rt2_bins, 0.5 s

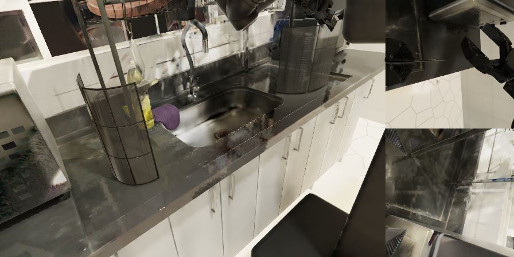R 264 -452 278, 75 30 -60, 38 -93 1, 103. L 196 -267 274, -10 -78 -61, -99 12 1, 4. Camera -272 788 462, 71 -47 -53, -60 -80 -10

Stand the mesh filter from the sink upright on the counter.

0 128 128 128 128 128 128 0 128 128 124 128 128 128 255
